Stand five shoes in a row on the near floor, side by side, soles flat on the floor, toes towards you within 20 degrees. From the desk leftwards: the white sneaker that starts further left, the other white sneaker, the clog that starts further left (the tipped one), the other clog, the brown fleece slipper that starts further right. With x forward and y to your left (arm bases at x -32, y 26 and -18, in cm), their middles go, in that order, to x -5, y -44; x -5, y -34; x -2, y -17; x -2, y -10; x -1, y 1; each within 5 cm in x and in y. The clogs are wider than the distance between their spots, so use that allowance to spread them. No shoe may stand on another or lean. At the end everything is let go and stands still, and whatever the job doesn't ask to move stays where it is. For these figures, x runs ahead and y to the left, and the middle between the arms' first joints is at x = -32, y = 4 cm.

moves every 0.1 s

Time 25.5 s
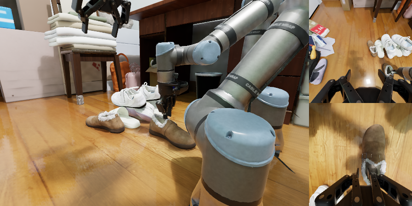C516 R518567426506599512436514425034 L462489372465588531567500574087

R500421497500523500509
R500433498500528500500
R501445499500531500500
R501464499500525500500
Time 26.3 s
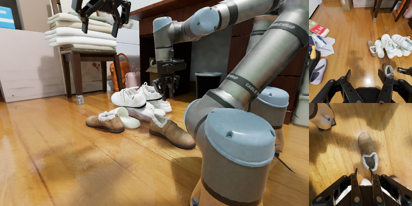C516 R518547426510599510415513449040 L462489372465588531567500574087

hold
hold
hold
hold
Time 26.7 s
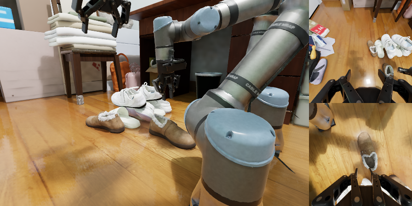C516 R518546425509599510414513450040 L462489372465588531567500574087

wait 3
R498500502501503500500
R496499505501507500500
R492498509502513501500
R488497514502519502500
R485496518503524503500
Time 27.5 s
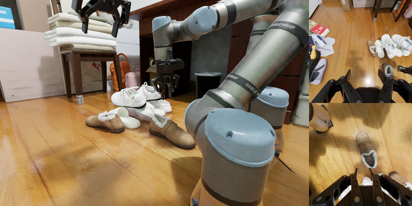C516 R516546427509599510410513458040 L462489372465588531567500574087

R482495522504529504500
R479494527504534505500
R477494531505539505500
R476494535505543506500
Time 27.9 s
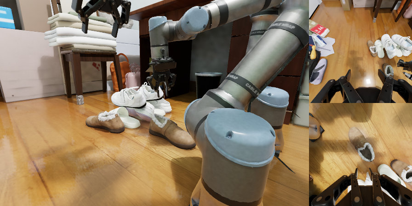C516 R511544433508599511402510484040 L462489372465588531567500574087

R475494539505546507500
R474494542505549507500
R474494546505551508500
R474494549506553508500
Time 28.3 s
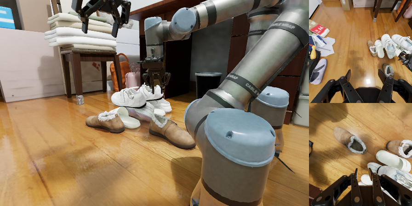C516 R505543443507599512403504524040 L462489372465588531567500574087

R474495552506555508500
R475495555506556508500
R477496557506556508500
R479497558506556509500
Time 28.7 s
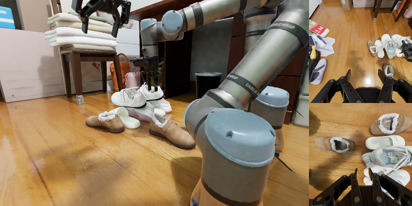C516 R499542455506599514424496564040 L462489372465588531567500574087

R481497559506556509500
R483498559505555509500
R485499559505553509500
R487499557505551508500
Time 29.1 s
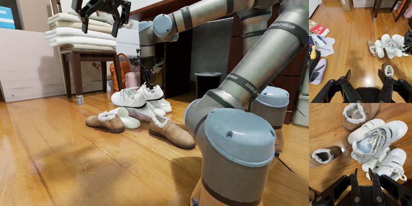C516 R495541469505599516461488591040 L462489372465588531567500574087

R489500555505548508500
R491500553505545508500
R493501549504541507500
R495501545504537507500
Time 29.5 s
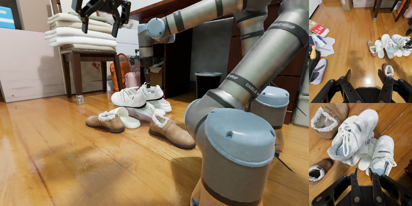C516 R493541482505598518498482598040 L462489372465588531567500574087

R496501540503533506500
R497501534503528505500
R498501527502522504500
R499501520502516502500
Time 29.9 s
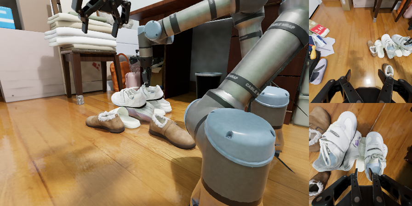C516 R492541490505598519523481595040 L462489372465588531567500574087

R499501513501510501500
R499501508501506501500
R500501504
R500502502
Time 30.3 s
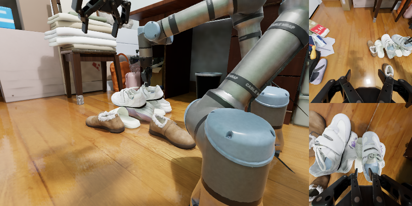C516 R492541492505598519529480594040 L462489372465588531567500574087

hold
hold
hold
hold
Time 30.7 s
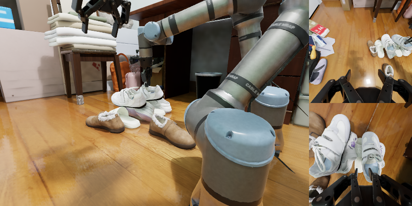C516 R492541493505598519530480593040 L462489372465588531567500574087

hold
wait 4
R502505501500499499500
R503510502
R504511502
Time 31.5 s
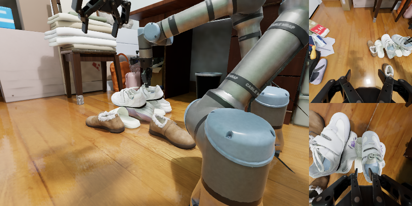C516 R492542493505598519529480593040 L462489372465588531567500574087

R504515503500500498500
R504517504
R503515504
R503517504
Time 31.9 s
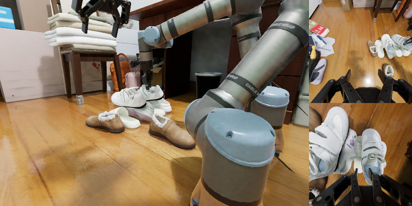C516 R493546494507598519529480593040 L462489372465588531567500574087

R502519504500500498500
R502516503
R501517503
R501518504
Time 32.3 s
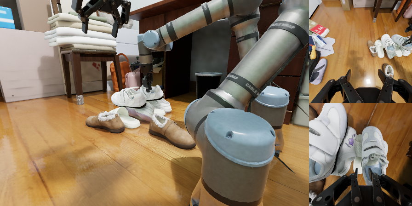C516 R494550494508598519529479593040 L462489372465588531567500574087

R501515503
R501517504
R502519504
R501516504
